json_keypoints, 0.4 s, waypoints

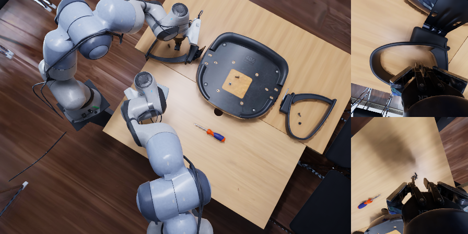R 268 144 109, 0 0 -100, 16 99 0, 37. L 581 306 44, 0 0 -100, -75 -66 0, 13. Camera 180 -145 1347, 10 11 -99, 77 -64 0
{"right": {"points": [267.5, 144.0, 228.7, 263.4, 116.1, 108.6, 272.3, 172.1, 108.7]}, "left": {"points": [581.0, 306.5, 163.7, 568.4, 295.3, 43.7, 593.5, 317.2, 43.7]}}

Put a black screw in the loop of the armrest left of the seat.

{"right": {"points": [267.1, 145.6, 182.6, 263.6, 118.1, 62.5, 272.4, 173.5, 62.6]}, "left": {"points": [579.5, 306.7, 137.3, 571.8, 300.0, 17.4, 586.8, 313.2, 17.3]}}
